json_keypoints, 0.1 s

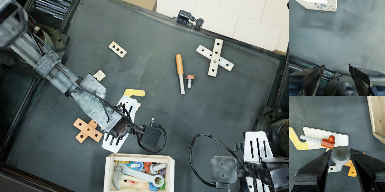R 149 -58 113, -1 5 -100, 100 -2 -1, 30. L 132 266 208, 3 -8 -100, -93 -38 1, 47. Camera 153 18 779, -17 -7 -98, -35 94 0
{"right": {"points": [149.5, -63.6, 232.9, 123.7, -57.5, 113.2, 173.9, -58.5, 112.9]}, "left": {"points": [128.5, 275.8, 328.0, 100.7, 253.4, 208.7, 162.4, 278.6, 208.2]}}

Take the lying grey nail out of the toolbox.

{"right": {"points": [137.5, -101.6, 230.1, 118.9, -95.4, 110.2, 156.7, -95.9, 110.3]}, "left": {"points": [128.9, 275.9, 327.9, 100.5, 253.4, 208.6, 163.0, 278.9, 208.1]}}
